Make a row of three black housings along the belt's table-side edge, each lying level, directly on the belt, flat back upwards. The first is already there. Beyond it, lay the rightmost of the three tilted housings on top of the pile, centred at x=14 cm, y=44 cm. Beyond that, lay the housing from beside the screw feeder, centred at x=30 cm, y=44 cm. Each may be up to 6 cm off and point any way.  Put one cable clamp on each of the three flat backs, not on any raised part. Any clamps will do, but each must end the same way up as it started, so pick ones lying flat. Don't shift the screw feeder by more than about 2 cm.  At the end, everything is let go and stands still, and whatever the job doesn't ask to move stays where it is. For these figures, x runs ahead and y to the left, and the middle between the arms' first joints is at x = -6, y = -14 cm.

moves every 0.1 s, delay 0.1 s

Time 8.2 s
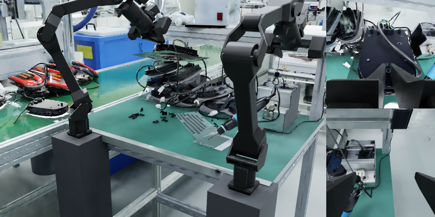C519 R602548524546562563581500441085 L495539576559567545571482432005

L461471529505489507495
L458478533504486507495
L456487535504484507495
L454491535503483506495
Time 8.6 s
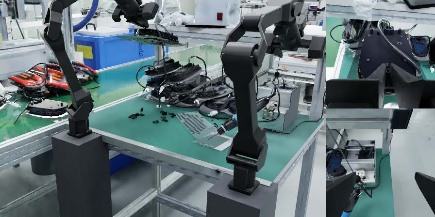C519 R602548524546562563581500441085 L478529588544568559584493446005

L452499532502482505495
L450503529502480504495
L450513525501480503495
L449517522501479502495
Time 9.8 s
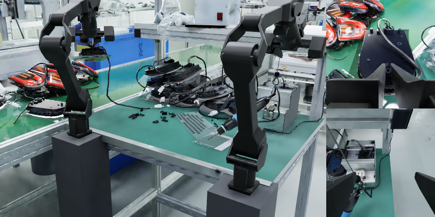C519 R602548524546562563581500441085 L420559612481569570597500526005

L475552510500486500495
L477553510500487500495
L477553509500487500495
L478552508500488500495
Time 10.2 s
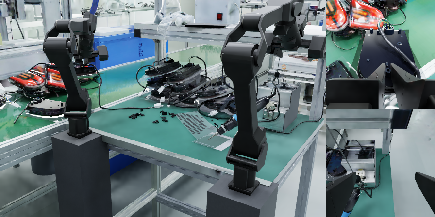C519 R602548524546562563581500441085 L411578614470568567591500541005

L483549506500490500495
L487546505500493500495
L494540503500496500495
L498535501
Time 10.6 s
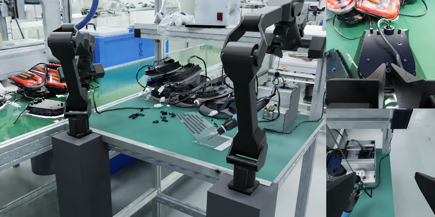C519 R602548524546562563581500441085 L406596616463568563586500551005

L500526500
L500519500
L500511499
L500505498
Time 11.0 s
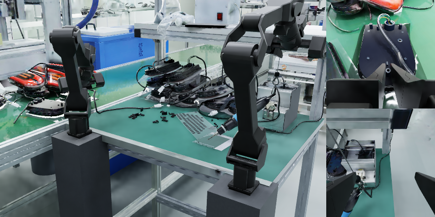C519 R602548524546562563581500441085 L406603617463567564586499551005

L500502499
L500502499
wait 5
L501502498
L502503497
L502503497
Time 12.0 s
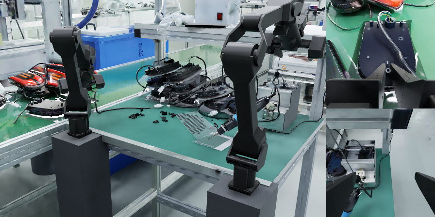C519 R602548524546562563581500441085 L406604616463568563586500551005

L502502498
L501503498
L501503498
L502503498
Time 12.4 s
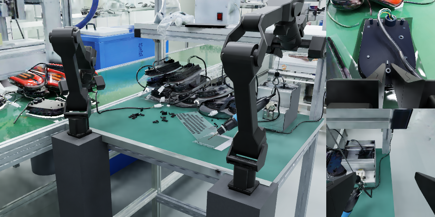C519 R602548524546562563581500441085 L407605615463568563586500551005

L502503498
L501504499
L500504500
L500505500
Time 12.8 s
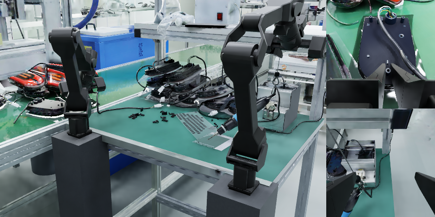C519 R602548524546562563581500441085 L407607614463568563586500551005

L500503500
L500500500
L500500500
hold
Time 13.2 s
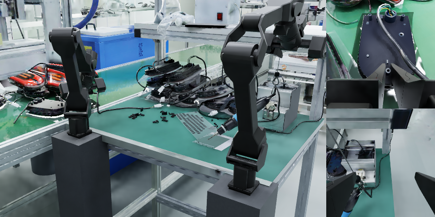C519 R602548524546562563581500441085 L407607614463568563586500551005

hold
L500499500500500500521
L500498500500500500521
L500499500500500500518
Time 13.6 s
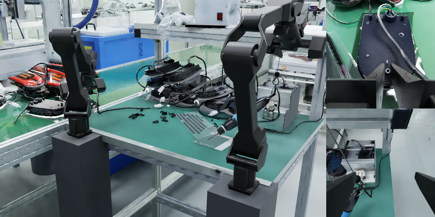C519 R602548524546562563581500441085 L407607614463568563586500551028

hold
hold
hold
L501491499
L501482498
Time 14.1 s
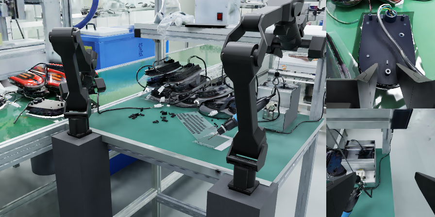C519 R602548524546562563581500441085 L407606614463568563586500551026

L505468494500502500500
L509458491500503499500
L529465488500514500500
L546478486499523501500
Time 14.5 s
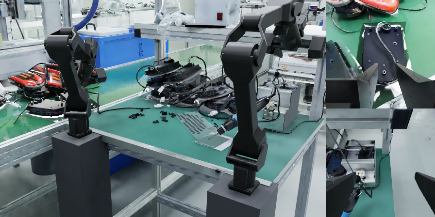C519 R602548524546562563581500441085 L412592611467568566589499545026

L555488485498529501500
L556490486497530500500
L557492485497530500500
L557492484498530500500
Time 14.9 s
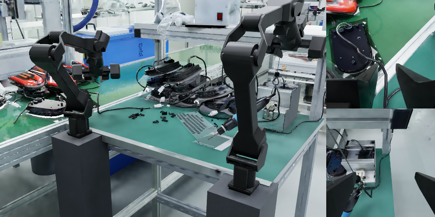C519 R602548524546562563581500441085 L435588606496571570600501505026

L557493483498528500500
L556494482498526500500
L557494480499523500500
L556494480499520500500
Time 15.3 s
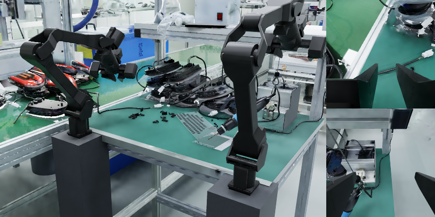C519 R602548524546562563581500441085 L458586600522573565595501468026

L555496478500517500500
L554497478500515500500
L554497476500514500500
L554496477500513500500
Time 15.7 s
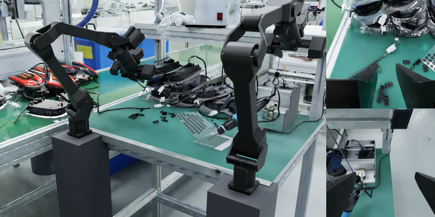C519 R602548524546562563581500441085 L481585592535573559585501448026

L554497477500513500500
L554498477499513500500
L554497476499513500500
L554497476500513500500
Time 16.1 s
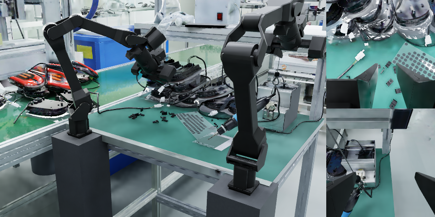C519 R602548524546562563581500441085 L503584583545574551574501433026

L554497476500514500500
L555497476500514500500
L555498478500513500500
L555499481500511500500
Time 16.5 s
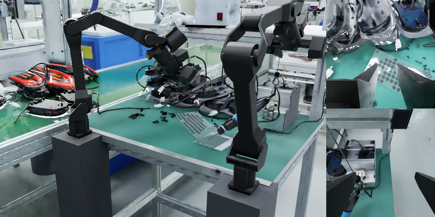C519 R602548524546562563581500441085 L528584573554574540559501419026

L557501487499508500500
L558503492499506500500
L558505499499503501500
L558507503
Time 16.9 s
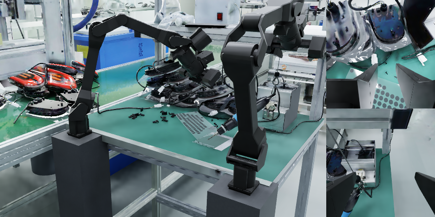C519 R602548524546562563581500441085 L548586572556575536554500416026

L555510506
L552513507499499501500
L540521509
L530528510
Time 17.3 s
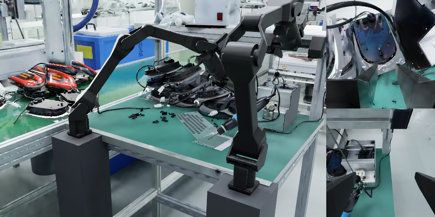C519 R602548524546562563581500441085 L568592575554576535554500416026

L518526509
L513519506
L506508503
L502502501
